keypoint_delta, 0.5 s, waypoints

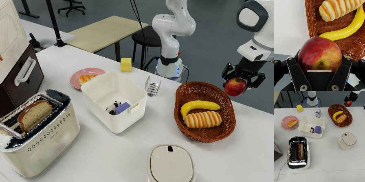R 401 488 594, -16 99 7, -94 -17 30, 75. Camera 626, 0 65 76, 100 0 0

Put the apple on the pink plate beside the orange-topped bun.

R302483593461494511535507478
